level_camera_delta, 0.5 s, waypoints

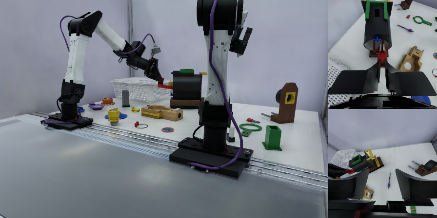R 265 -10 992, 38 22 90, 86 26 -43, 86. L -13 134 1210, 92 37 -9, -8 -5 -100, 11. Camera 284, 0 23 97, 100 0 0

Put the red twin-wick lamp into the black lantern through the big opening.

R500500500 L522492512505497497489
